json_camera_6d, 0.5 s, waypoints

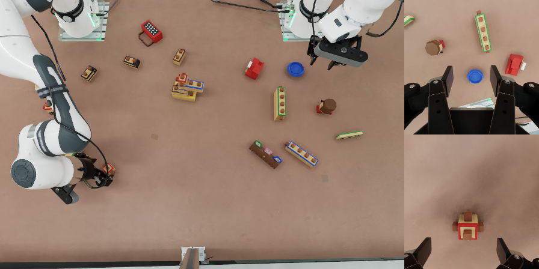R -363 127 991, 18 11 98, -75 -62 21, 88. L 371 -221 838, -1 32 95, -94 -32 10, 52. Camera 1050, 2 -32 -95
{"right": {"position": [-0.363, 0.127, 0.991], "rotation": [-0.631, 0.775, 0.032, -0.754, -0.622, 0.210], "gripper": 0.088}, "left": {"position": [0.371, -0.221, 0.838], "rotation": [-0.338, 0.890, -0.307, -0.941, -0.324, 0.100], "gripper": 0.052}}

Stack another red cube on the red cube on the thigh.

{"right": {"position": [-0.368, 0.131, 0.996], "rotation": [-0.635, 0.773, 0.010, -0.757, -0.625, 0.191], "gripper": 0.088}, "left": {"position": [0.372, -0.221, 0.838], "rotation": [-0.333, 0.892, -0.305, -0.943, -0.320, 0.093], "gripper": 0.052}}
